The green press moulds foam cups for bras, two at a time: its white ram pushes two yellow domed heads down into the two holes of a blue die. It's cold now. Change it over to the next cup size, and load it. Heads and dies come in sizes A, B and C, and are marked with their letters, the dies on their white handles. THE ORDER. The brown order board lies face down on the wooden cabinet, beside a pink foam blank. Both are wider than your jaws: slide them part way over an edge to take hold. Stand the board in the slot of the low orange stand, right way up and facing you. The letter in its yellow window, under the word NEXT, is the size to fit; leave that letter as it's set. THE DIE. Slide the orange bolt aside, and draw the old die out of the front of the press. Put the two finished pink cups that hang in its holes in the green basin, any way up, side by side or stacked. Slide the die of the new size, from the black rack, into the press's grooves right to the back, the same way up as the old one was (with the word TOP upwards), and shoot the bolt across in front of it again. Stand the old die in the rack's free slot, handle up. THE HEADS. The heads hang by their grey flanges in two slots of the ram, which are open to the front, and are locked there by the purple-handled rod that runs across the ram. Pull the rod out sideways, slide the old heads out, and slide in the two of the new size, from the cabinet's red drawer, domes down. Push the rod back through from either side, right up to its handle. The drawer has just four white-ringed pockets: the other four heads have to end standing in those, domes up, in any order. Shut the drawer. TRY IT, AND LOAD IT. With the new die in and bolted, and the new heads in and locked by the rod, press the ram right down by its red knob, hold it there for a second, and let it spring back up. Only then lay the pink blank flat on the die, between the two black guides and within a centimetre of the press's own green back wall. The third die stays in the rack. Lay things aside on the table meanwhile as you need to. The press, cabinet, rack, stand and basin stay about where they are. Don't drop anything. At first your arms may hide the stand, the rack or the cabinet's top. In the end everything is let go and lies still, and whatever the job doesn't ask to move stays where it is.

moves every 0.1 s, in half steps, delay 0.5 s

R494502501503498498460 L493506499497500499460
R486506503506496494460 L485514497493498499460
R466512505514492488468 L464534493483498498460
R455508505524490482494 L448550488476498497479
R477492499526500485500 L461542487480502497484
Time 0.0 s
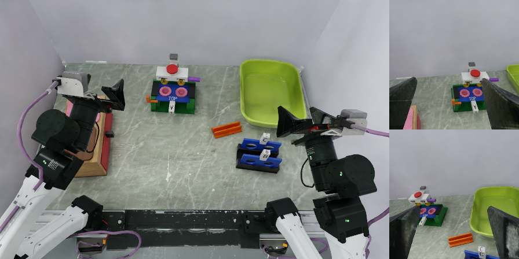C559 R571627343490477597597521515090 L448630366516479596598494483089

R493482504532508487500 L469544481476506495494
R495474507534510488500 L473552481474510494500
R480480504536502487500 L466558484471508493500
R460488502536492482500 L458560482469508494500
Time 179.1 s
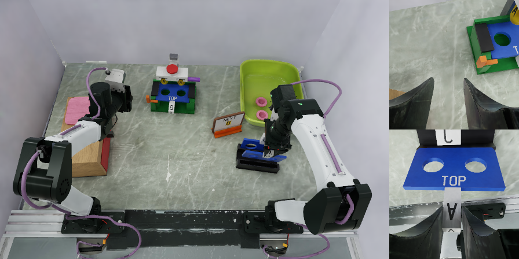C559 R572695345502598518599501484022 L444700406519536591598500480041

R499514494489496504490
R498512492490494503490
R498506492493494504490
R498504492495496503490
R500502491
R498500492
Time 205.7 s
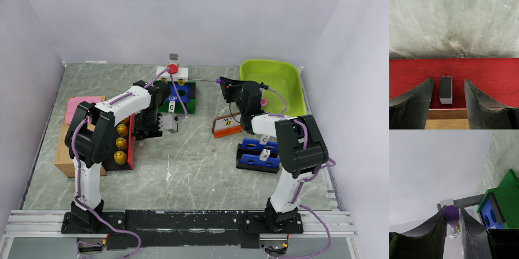C559 R539693422482523596499597477016 L456722375487599499508500400044

R502496499499498503490 L473414481500482504500
L471426477502472503500
R499498498499498503504 L468444479504458500500
L463456482508448498500
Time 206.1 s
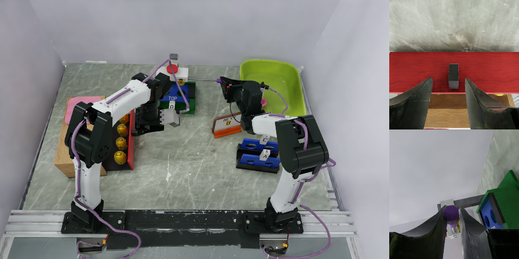C559 R540693423483522596499597477016 L458714378489599501508502400045

L463462486511442496500
L467462491516438496500
L469466490516438496525
L472470490515438494525
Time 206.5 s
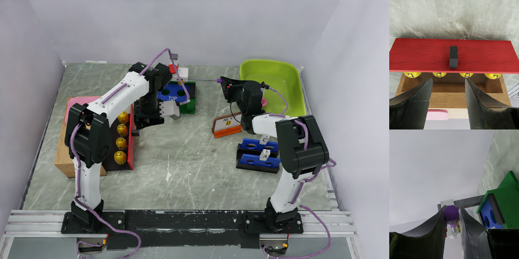C559 R540693423483522596500597477016 L459705378490600500513501401045

L470476491513436495518
L471480493515436494500
L472480495515436494500
L472480495515436494500
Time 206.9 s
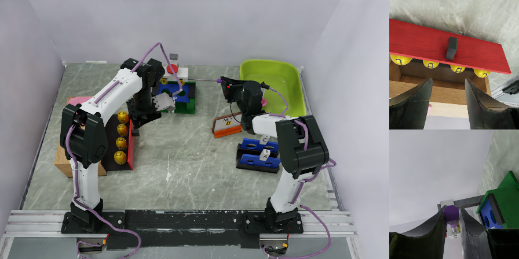C559 R540693422483522596500597477016 L455702376493600501540503409052

L474478498517436493500
L474480498518436495500
L476482497518436495500
L475482500518436495500
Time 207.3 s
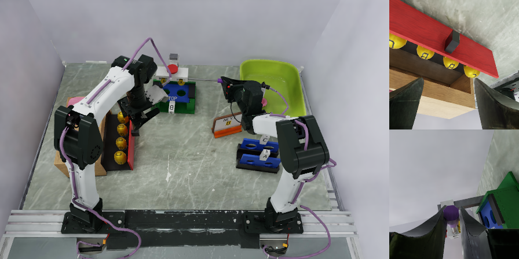C559 R540693423483522596500597477016 L452700375496600502561504421070

L475482500518436495500
L474482503518436495500
L474482503518436495500
L474482503519436494500
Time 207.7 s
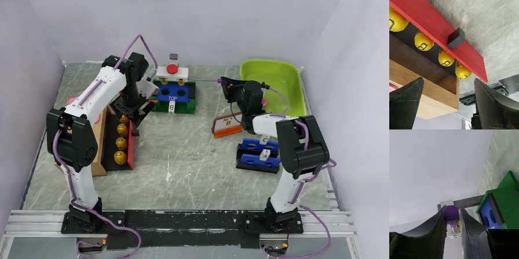C559 R540693422483523596499597477016 L450699375498600505581505442070

L473484506520438496500
L472486507522440495500
L471490514530450497500
L467498518538458499500
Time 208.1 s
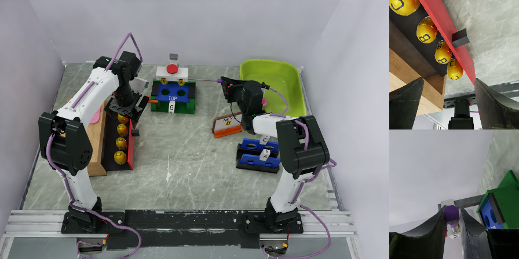C559 R540693422482523596499597477016 L448698374499600509594504466070

L466500526543472504500
L468498534544480505500
L468496541545486507500
L468496541539488508500
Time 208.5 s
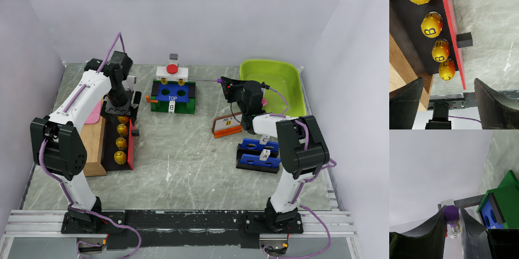C559 R540693422482523596499597477016 L446697373500599515600501492070

L466496537537488509500
L464494538538488511500
L467492532534490511500
L470488528528490510500
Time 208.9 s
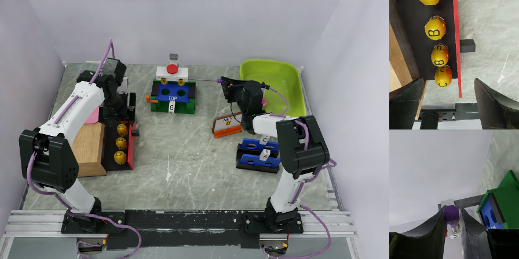C559 R540693422482523596499597477016 L444699372501596527600498502070

L472484527524490510500
L473486522519490510500
L472488516515490510500
L471488514512490509500
